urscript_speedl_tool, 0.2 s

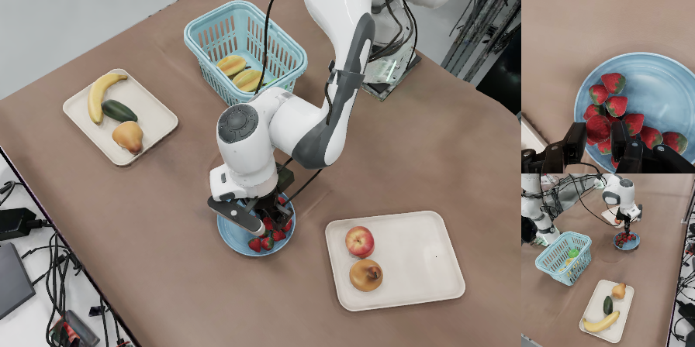R 21 875 324, 15 98 -10, -82 18 55, 25. Camera 966, 0 89 45, 100 0 0

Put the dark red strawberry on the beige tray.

speedl(in_tool([-0.010, -0.092, -0.014, -0.08, 0.03, -0.13]), a=5)
rq_move(253)
